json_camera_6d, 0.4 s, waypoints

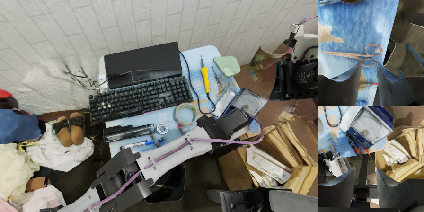R 342 -31 495, -3 0 100, 100 -8 3, 35. L 192 139 673, 37 22 90, 42 83 -37, 27. Camera 697, 0 -40 -92
{"right": {"position": [0.342, -0.031, 0.495], "rotation": [-0.080, -0.997, -0.001, 0.996, -0.080, 0.029], "gripper": 0.035}, "left": {"position": [0.192, 0.139, 0.673], "rotation": [0.832, -0.511, -0.215, 0.415, 0.831, -0.370], "gripper": 0.027}}

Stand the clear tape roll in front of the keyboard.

{"right": {"position": [0.340, -0.030, 0.497], "rotation": [-0.083, -0.997, 0.006, 0.996, -0.083, 0.029], "gripper": 0.036}, "left": {"position": [0.196, 0.143, 0.678], "rotation": [0.838, -0.506, -0.207, 0.415, 0.835, -0.361], "gripper": 0.000}}
